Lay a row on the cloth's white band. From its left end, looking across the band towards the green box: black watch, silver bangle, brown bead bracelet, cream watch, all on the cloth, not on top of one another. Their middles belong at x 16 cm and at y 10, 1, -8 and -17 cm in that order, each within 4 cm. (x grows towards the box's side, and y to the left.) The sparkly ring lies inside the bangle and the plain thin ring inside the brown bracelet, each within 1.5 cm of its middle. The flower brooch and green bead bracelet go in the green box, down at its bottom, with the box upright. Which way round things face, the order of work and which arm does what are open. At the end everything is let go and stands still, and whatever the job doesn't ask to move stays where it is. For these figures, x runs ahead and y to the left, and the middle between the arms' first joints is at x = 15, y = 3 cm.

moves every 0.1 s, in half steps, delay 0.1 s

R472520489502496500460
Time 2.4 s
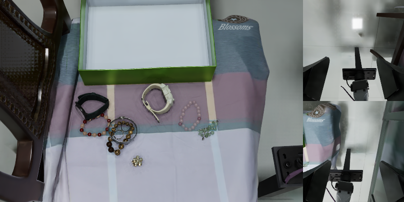C569 R596601351498588547600498507087 L375603342499589545600498505087

R441538478504494501460
R406558464507490503468
R389556461517492503492
R386556464521494504495
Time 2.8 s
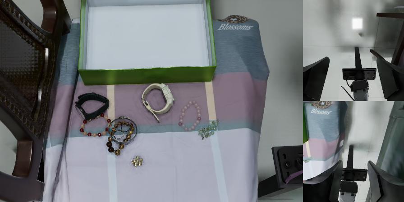C569 R582612345493590543599500517040 L375603342499589545600498505087

R387558470523498504500
R388562478521502506500
R385564480521504506500
R385564480522506508500
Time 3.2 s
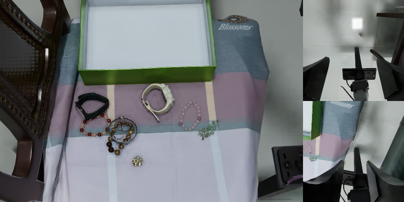C569 R562625336488588545596499528040 L375603342499589545600498505087

R383562481522506510500
R383560481523506512500
R381562481523506514500
R377568482521506512500
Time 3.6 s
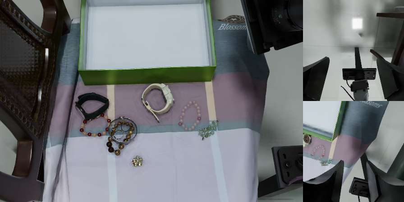C569 R543637328483585549594498535040 L375603342499589545600498505087

R372574481518504511500
R370572481519504513500
R372570481519502513500
R385562482519502513500
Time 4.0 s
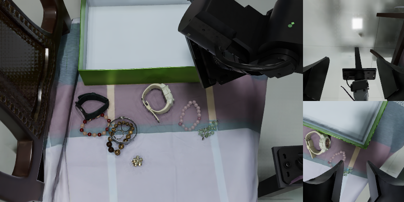C569 R526649322480583552592497540040 L375603342499589545600498505087

R398554486517502513500
R430542497514504512500
R454534504512506512500
R475518509510508508500
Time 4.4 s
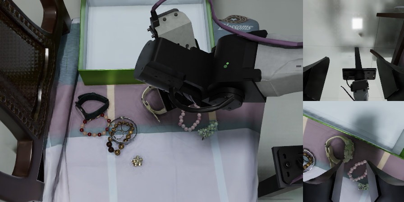C569 R511659318476580555591498542040 L375603342499589545600498505087

R491512508507506505500
R497508507506504501500
R501506504506504501500
R505508503506504499500
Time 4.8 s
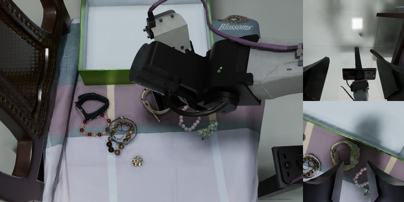C569 R509660319474579556591501541040 L375603342499589545600498505087

R507508503506502497500
R504506501
R502504502
hold
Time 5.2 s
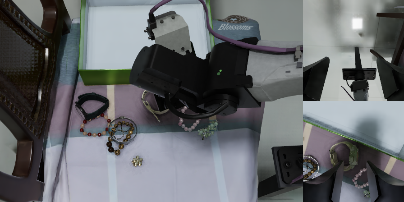C569 R509661319475577558592500540040 L375603342499589545600498505087

hold
hold
hold
R498502500
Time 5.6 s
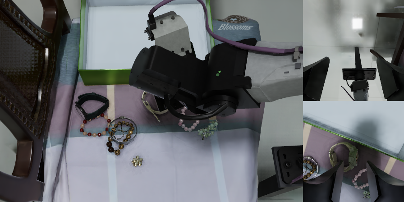C569 R509661319475577559592499540040 L375603342499589545600498505087

R494502503
R493502505
R489500508
R489498508
R489498508
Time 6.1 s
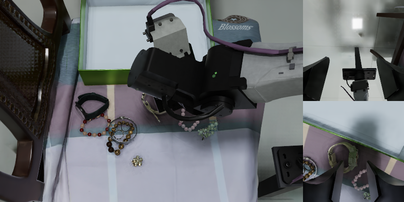C569 R509663320476578558592498540040 L375603342499589545600498505087

R489510506
R491526506
R495538505
R499544504
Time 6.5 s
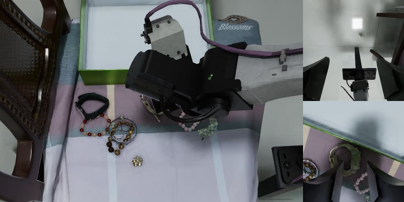C569 R508665320476577559592498540040 L375603342499589545600498505087

R495528505
R491516506
R491502508
R493500505
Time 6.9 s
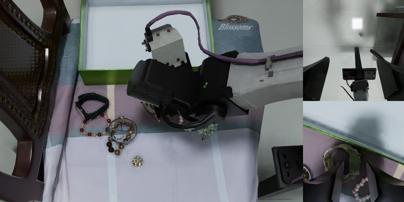C569 R508671320476578558592498540040 L375603342499589545600498505087

R497500505498500502494
R501500504498500500494
R501500504498500500488
R501500504498500500488
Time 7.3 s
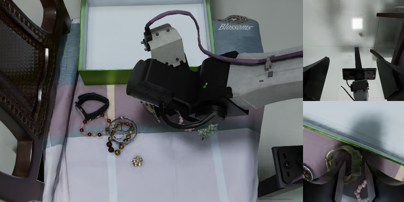C569 R508670320475577559592499540033 L375603342499589545600498505087

R500500502498500500488
R500500502498500500488
R500500502498500500488
R500500500498500500490
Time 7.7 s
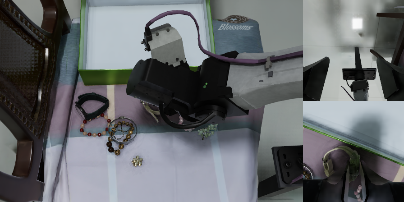C569 R508670320475577559592499540016 L375603342499589545600498505087

R500500500498500500491
R500500498498498500494
R500500498500498500495
R501480494500498500504
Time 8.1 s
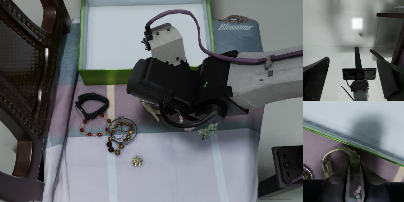C569 R508670320475577559592499539016 L375603342499589545600498505087

R500460488
R499452486
R499442484
R494444489
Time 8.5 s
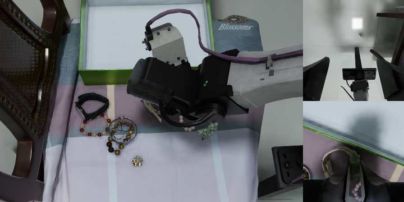C569 R509669320478578558592497539016 L375603342499589545600498505087

R488450490501500506500
R486458490501500508500
R486462490501500508500
R484464491501500508500
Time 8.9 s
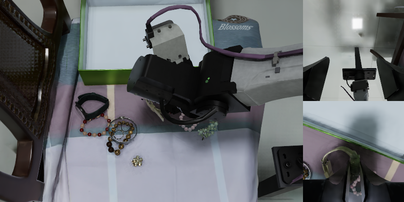C569 R510668319479579558592496539016 L375603342499589545600498505087

R484462493502500510500
R485466495502500510500
R491476498501500506500
R496490501
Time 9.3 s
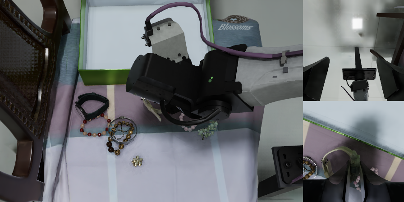C569 R508663318475578558592500540016 L375603342499589545600498505087

hold
R502504502
R500504500
hold
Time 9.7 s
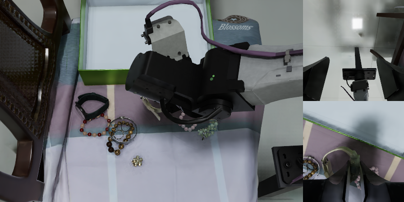C569 R508663318475578558592500540016 L375603342499589545600498505087

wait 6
R528500475502494500500
R555498447502488500500
R596496415500480500500
R622490402502478500500
R632490401502478500500
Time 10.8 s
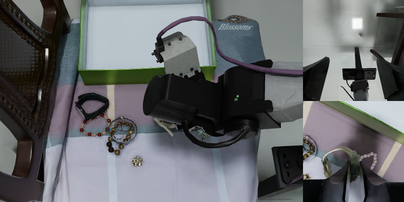C569 R517661306467577554586502550016 L375603342499589545600498505087

R637496402503480495500
R624512424502486491500
R614526447504492489500
R586550482506504489500
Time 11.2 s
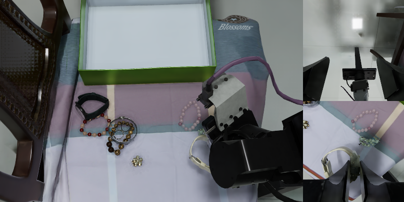C569 R532658287456577546577505564016 L375603342499589545600498505087

R564566503508508488500
R540564519509512492500
R524556518508508497500
R511542514506506501500
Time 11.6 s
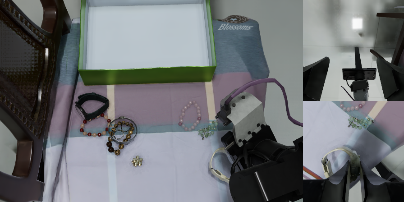C569 R539666286461579548578500563016 L375603342499589545600498505087

R504532511505504503500
R504524511504504501500
R506518511506502501500
R510516512506502499517
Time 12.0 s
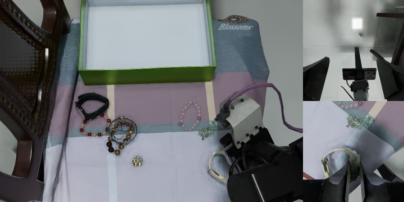C569 R538668286460578548578501562016 L375603342499589545600498505087

R513516514506502499517
R513516514506502497512
R515516516508502497500
R512512512506502497500
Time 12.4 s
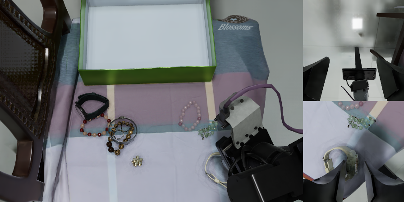C569 R539669286460578548578502562032 L375603342499589545600498505087

R508508509
R505504505
R505504503
R502502502
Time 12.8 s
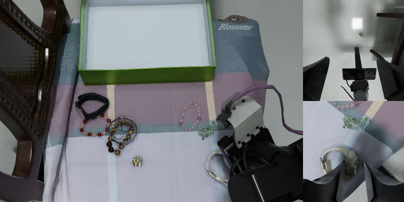C569 R539670288461577550579500562032 L375603342499589545600498505087

hold
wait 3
R502458500
R502416500
R498408498
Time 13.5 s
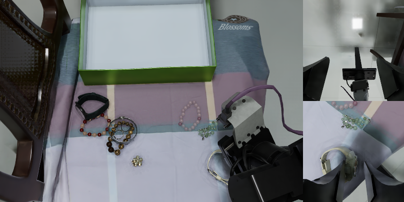C569 R540669288462577551579499562032 L375603342499589545600498505087

R498422498
R498472523490502490538
R485498541482506479538
R461508554467506474523
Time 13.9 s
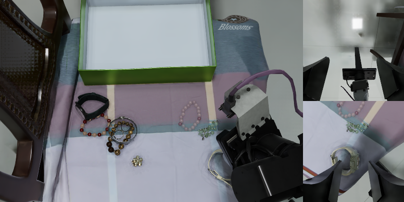C569 R540661292467579551583498556069 L375603342499589545600498505087

R437514544455496474500
R428516527452488482500
R429514513455484490500
R440512497468482502500
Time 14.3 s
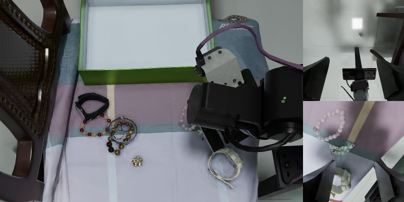C569 R536665302486590540587492548070 L375603342499589545600498505087

R452516491477482506500
R465506488485486509500
R472500489490488510500
R478496490491492508500
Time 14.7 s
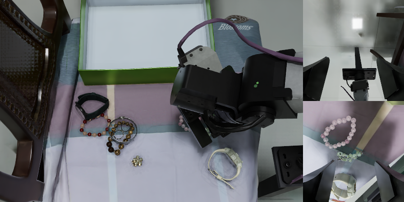C569 R531668303486594532585495553070 L375603342499589545600498505087

R482496489491492508500
R484496491491494506500
R484496491491494506500
R486496492493494505500
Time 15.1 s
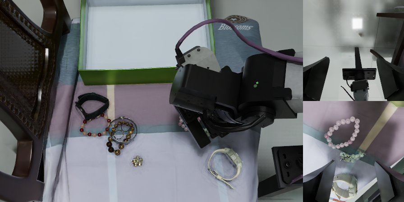C569 R530668302484594530584497554070 L375603342499589545600498505087

R489496494495496505500
R491496498
R494494499
R494494501
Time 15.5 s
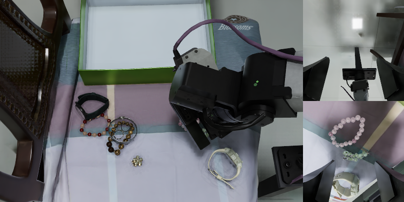C569 R529669301482595527583500556070 L375603342499589545600498505087

R496494503
R496494503
R496496503
R496496503
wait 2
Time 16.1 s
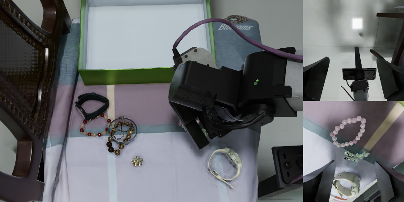C569 R529668301481594527583500556070 L375603342499589545600498505087

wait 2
R501504506
R500508510
R499518508
R501528504
R504540499
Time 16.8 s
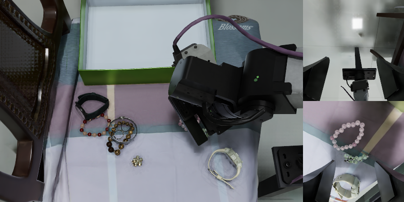C569 R528668303480594528583501555070 L375603342499589545600498505087

R511550496499498494500
R517550495499500492500
R517544495499500492500
R515532495
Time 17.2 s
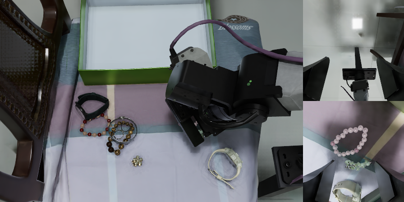C569 R527672303479594528583501556070 L375603342499589545600498505087

R517528495
R519524494499500494500
R521524494499500492500
R523524494499500492500
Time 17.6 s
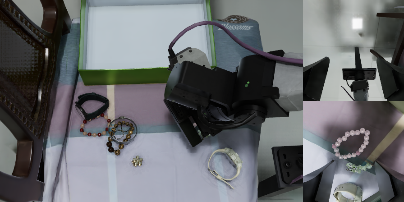C569 R526672303478593528583502556070 L375603342499589545600498505087

R523524494499500492500
R519520494499500492500
R513514496499500494500
R513514496
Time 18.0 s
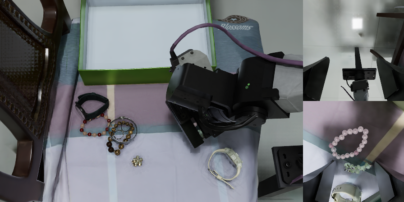C569 R527674303479594528583502556069 L375603342499589545600498505087

R513514496
R513514496
R513514496
R513514496
R513514496
R513514496
R513514496
R513514496
R513508496
R513502496
R513502496499500494494
R513502496499500494494
R513502496499500494488
R513502496499500494488
R511502496499500496488
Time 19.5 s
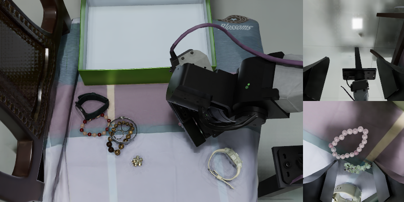C569 R527674303480594528583501556055 L375603342499589545600498505087

R509502496499500496488
R506500499500500498488
R504500499500500498488
R502500498498500500488
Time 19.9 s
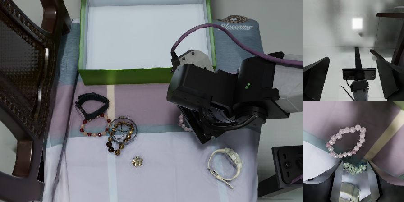C569 R528674303481594528583500556039 L375603342499589545600498505087

R500500498498500500488
R500500498498500500488
R499500496498500500488
R499500496498500500494
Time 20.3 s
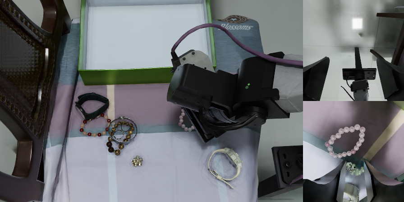C569 R528674303481594528583500556031 L375603342499589545600498505087

R500500498500500500494
R500480500500500500494
R500460500500500500504
R500450500
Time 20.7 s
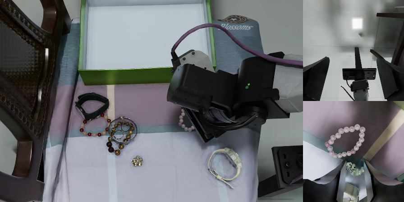C569 R529674303482594528583499556031 L375603342499589545600498505087

R490442502
R481448506502500510500
R481462506502500510500
R483470505503500508500
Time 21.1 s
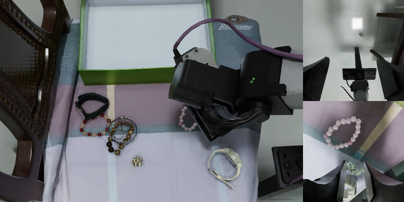C569 R531670302485595526583498556031 L375603342499589545600498505087

R481472506504500509500
R477472506504500509500
R475472509504500511500
R477476508504500511500
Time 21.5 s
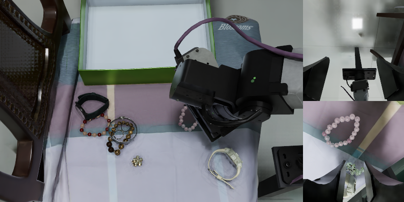C569 R530668302484595526583498556031 L375603342499589545600498505087

R485484507503500508500
R492492503
R496498503
hold
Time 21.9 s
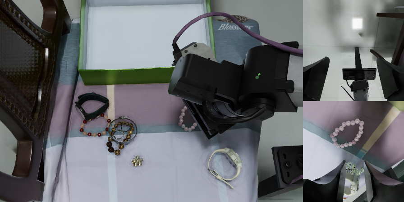C569 R528666302481594527583500556031 L375603342499589545600498505087

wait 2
R500462502
R500424502
R488392523500508500500
R484386544500514498500
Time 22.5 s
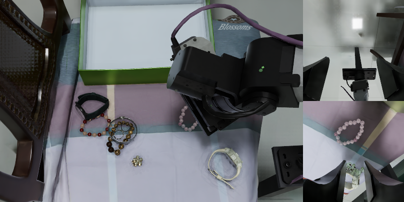C569 R525656303478593528583503556031 L375603342499589545600498505087

R472430582499526492500
R463480610495536485500
R452522627492540479500
R443528632493542483500
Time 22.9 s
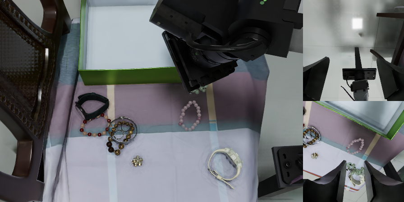C569 R517644318480593532590505543031 L375603342499589545600498505087

R440520627496540489500
R443514620497540492500
R462536590497534492500
R481560562496528489500
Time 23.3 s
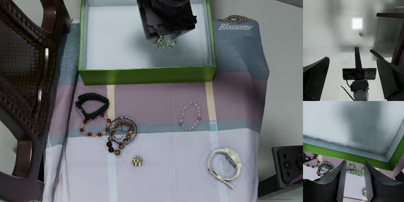C569 R503644342487593535597505522031 L375603342499589545600498505087

R501582530494518487500
R503588518496510489500
R504592513499506492500
R506602511499506492500
